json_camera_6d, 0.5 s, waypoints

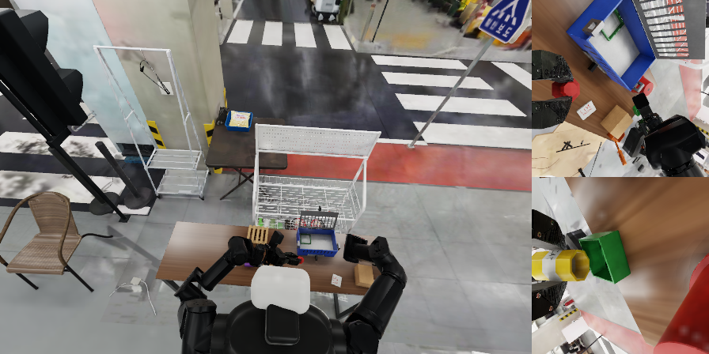R 689 468 1241, 80 30 52, 20 -95 24, 36. L 166 418 1108, 80 26 54, 45 34 -83, 18. Camera 1303, 3 -64 -77
{"right": {"position": [0.689, 0.468, 1.241], "rotation": [-0.570, 0.086, 0.817, 0.202, -0.949, 0.241], "gripper": 0.036}, "left": {"position": [0.166, 0.418, 1.108], "rotation": [0.404, -0.902, -0.155, 0.448, 0.342, -0.826], "gripper": 0.018}}

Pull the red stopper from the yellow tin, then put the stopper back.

{"right": {"position": [0.696, 0.469, 1.227], "rotation": [-0.700, -0.349, 0.623, 0.501, -0.862, 0.080], "gripper": 0.000}, "left": {"position": [0.166, 0.418, 1.108], "rotation": [0.404, -0.901, -0.155, 0.447, 0.343, -0.826], "gripper": 0.000}}
